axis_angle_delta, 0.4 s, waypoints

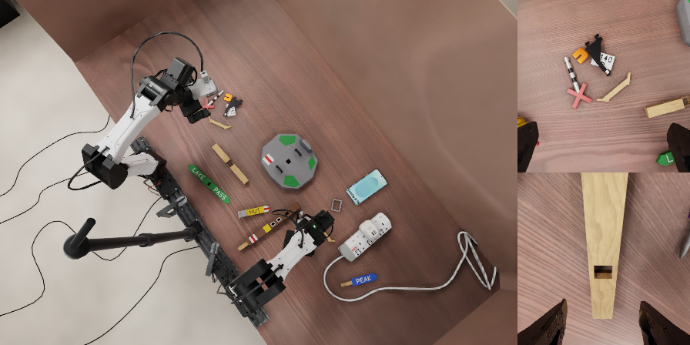R 250 -259 46, -19 -16 -97, 65 -76 0, 51. L 267 309 210, 40 -9 -91, -19 -98 1, 97. Camera 181 -132 1406, 8 12 -99, 81 -58 0

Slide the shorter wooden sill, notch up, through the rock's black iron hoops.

right position: -0.3 -0.5 -1.8; rotation: -0.59 0.15 0.79 0.6; gripper: 5.0
left position: 0.0 0.0 0.0; rotation: -0.37 -0.76 -0.52 0.1
